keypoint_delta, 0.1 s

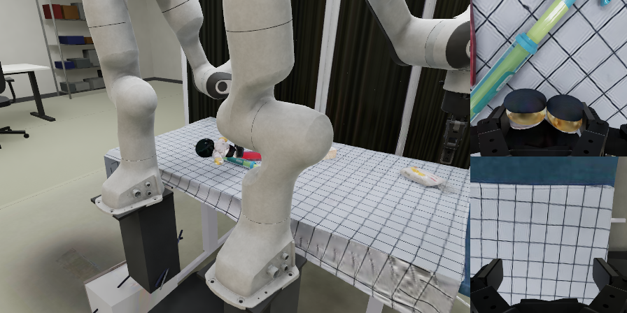R 518 285 678, 0 100 0, -58 0 -81, 85. L 11 426 1054, -3 100 1, 8 1 -100, 62. Camera 520, 0 39 92, 100 0 0

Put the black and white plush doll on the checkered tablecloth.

R500500500502500504497500496 L513512472502499538509501458
